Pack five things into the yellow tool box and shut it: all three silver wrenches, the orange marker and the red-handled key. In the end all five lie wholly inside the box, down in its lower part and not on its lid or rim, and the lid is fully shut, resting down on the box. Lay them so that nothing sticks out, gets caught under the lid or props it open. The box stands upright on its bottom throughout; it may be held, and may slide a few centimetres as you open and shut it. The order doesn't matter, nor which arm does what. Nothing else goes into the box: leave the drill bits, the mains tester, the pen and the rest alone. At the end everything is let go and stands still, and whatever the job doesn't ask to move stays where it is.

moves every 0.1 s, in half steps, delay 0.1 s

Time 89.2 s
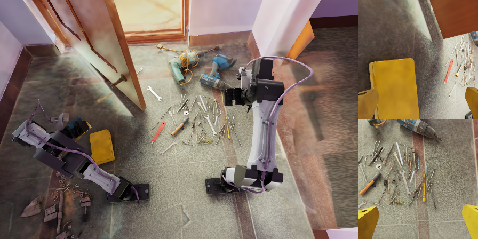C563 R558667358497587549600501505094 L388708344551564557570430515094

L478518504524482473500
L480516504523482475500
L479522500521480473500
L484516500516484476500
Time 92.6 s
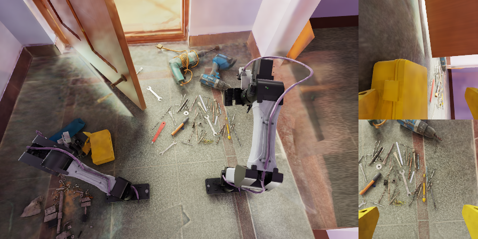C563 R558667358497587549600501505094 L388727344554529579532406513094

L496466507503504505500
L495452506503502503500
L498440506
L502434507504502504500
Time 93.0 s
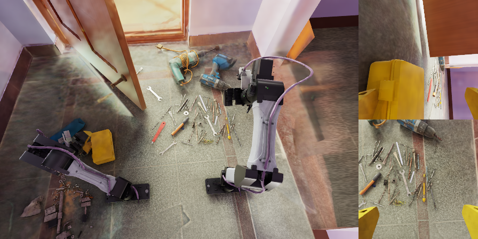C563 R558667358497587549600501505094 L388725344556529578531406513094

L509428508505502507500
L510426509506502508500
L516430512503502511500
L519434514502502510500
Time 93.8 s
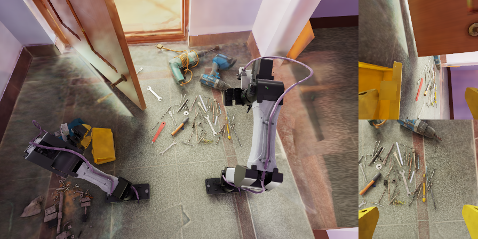C563 R558667358497587549600501505094 L393711346555531577534407512094

L529458515500500516500
L531462517498500517500
L531466517500498518500
L532472518500498518500
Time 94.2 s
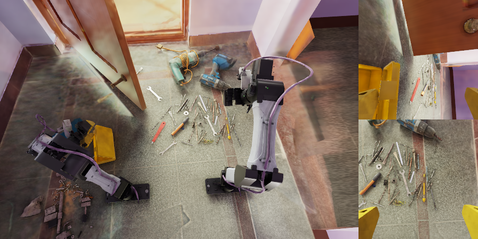C563 R558667358497587549600501505094 L399705347554534577537408513094

L528476517498498520500
L521480519497498519500
L512484516497498519500
L502488513500498516500
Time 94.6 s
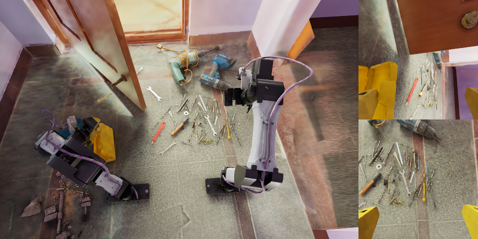C563 R558667358497587549600501505094 L405702349553537576541410515094

L495498509497498527500
L491506508495500539500
L492510506493500550500
L489510506492500554500
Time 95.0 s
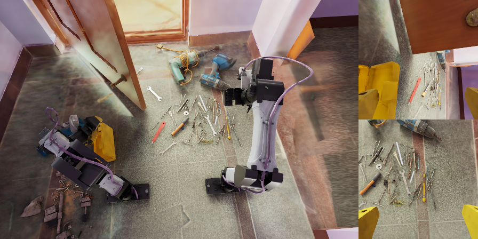C563 R558667358497587549600501505094 L407702349551542575546413518094

L483512507491498556500
L479514508489498557500
L476510508494498546500
L476502508496496534500
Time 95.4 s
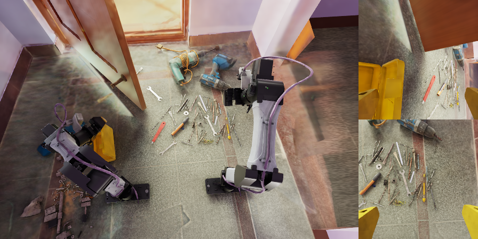C563 R558667358497587549600501505094 L408705349543555571562425521094

L476496508502496525500
L479494508503496521500
L484490509504498520500
L484488509505498518500
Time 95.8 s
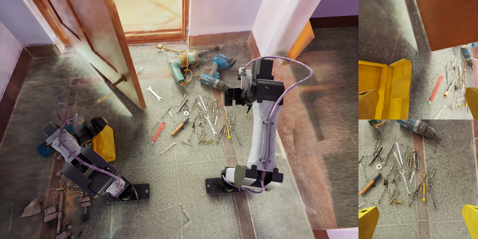C563 R558667358497587549600501505094 L407706349539560570566429524094

L486488509505498515500
L489492506503498511500
L493496505502500507500
L497498503
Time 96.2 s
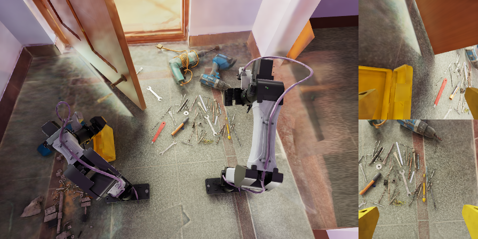C563 R558667358497587549600501505094 L405705350534561572571433523094

hold
hold
hold
L517500505501508499500
L533502508501516499500
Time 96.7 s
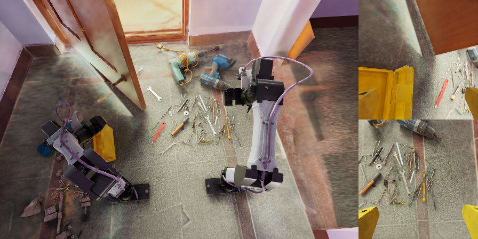C563 R558667358497587549600501505094 L405705350534561571571434523094

L546498509501514499500
L549494508501510499500
L549492506
L546492506
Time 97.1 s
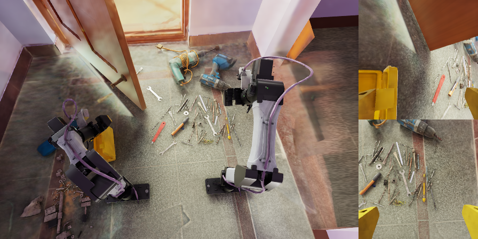C563 R558667358497587549600501505094 L412704352539561569573434517094

L534496506
L526500507
L510504504497496497500
L503504503
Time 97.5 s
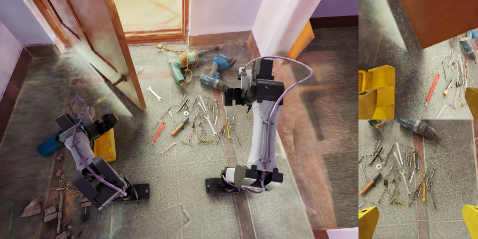C563 R558667358497587549600501505094 L418703353540560569573434516094

L481502497
L466500494
L453492490
L443482489
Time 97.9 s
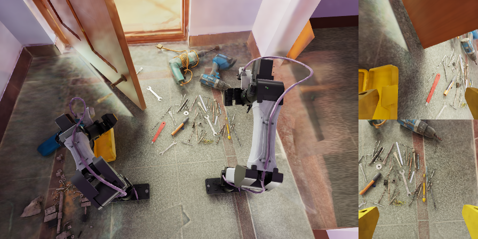C563 R558667358497587549600501505094 L416703352539561569573434518094

L450464487
L459452485501504496500
L465444485501506493460
L468442482499506492460
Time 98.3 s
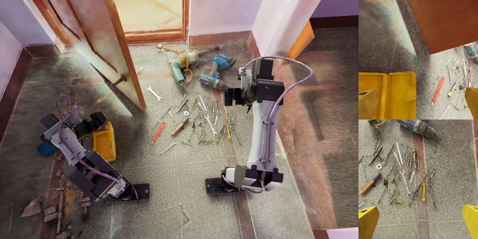C563 R558667358497587549600501505094 L406697352535562570575436519085

L484462485499506489464
L501484487499504489484
L512500489498504487492
L508502494499502489500
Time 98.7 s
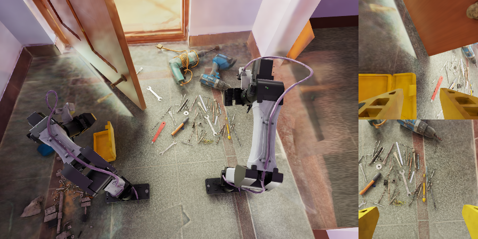C563 R558667358497587549600501505094 L402691350536563569575437518039

L504500496501502490500
L503500497502502491500
L501500499501500493500
hold
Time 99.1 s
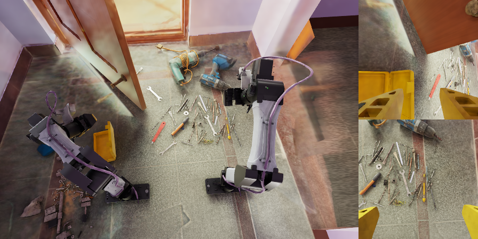C563 R558667358497587549600501505094 L403692350539562568574435517039

hold
hold
hold
hold
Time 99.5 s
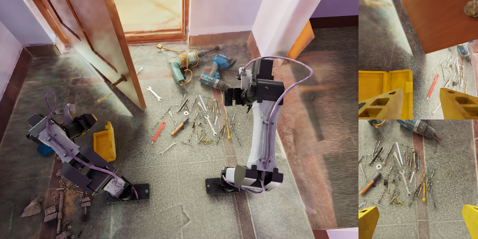C563 R558667358497587549600501505094 L403692350540561569573433517039

hold
R510502522500502500500 L520510504493510507500
R521504545500504500500 L543522506485518514500
R532506569500506500500 L566534507479528521500
R540504581503506500500 L578544505473532524500
R542504580506506500500 L578550497471532530500
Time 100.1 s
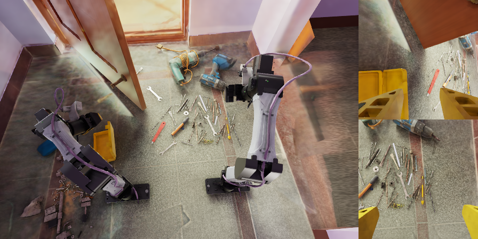C563 R561669365498588547600501502094 L410694352544566561577437512039

R541502577507506498500 L576554493471530533500
R543504575508504499500 L573556490472528534500
R544506577508504499500 L567556490474528536500
R547512574507504498500 L562558493475526537500
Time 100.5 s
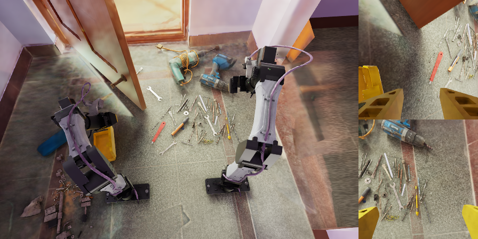C563 R568672376500588547600501498094 L425701353547578542585447503039

R546514575506504500500 L558558495477526538500
R547518574506504500500 L555562498477524538500
R550518571507504501500 L554568500475522540500
R551522566507504501500 L550574501474522538500
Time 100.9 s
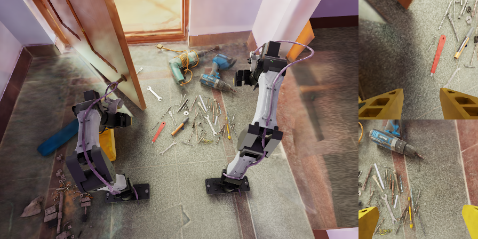C563 R576676387502588547600500494094 L438707353541588526591460490039

R551524566507504501500 L550576501475522540500
R534512549507502501500 L547574501477520541500
R516502530506498500500 L549566506481520542500
R502492515506498500500 L547560510484520542500
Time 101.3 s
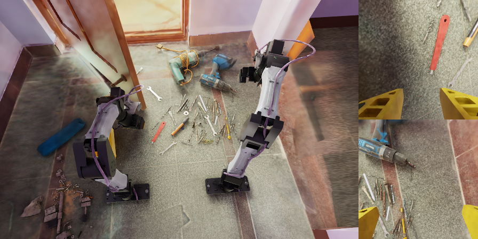C563 R583682394504588547600500491094 L449718353530595506593472478039

R498486511507498501500 L546554517487520542500
R499488510506498502500 L542550519490520539500
R499490510 L535544515491516537500
R499492507 L525536511493512532500
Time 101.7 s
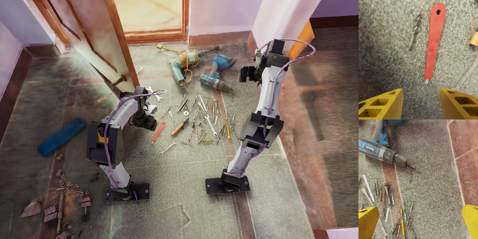C563 R584681395504588548600500491094 L460727355515599494593484466039

R500498506 L509522505496506526500
R501504501 L503518500497504524500
R501504501 L503518497496504523500
R503504500 L507520495496506523500
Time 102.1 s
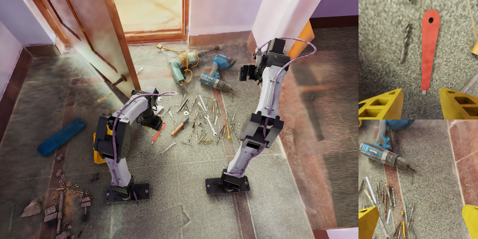C563 R583680396503587550600501492094 L465730357507599491592490461039

L507518495496506520500
L502516494496506520500
L501512496497504519500
L501514496497504519500
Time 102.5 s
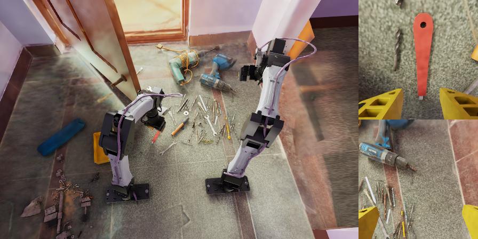C563 R584680396503587549600501492094 L468733357503599489590493458039

L502514494497506519500
L498512493498504517500
L493508493500502516500
L488504492498500514500
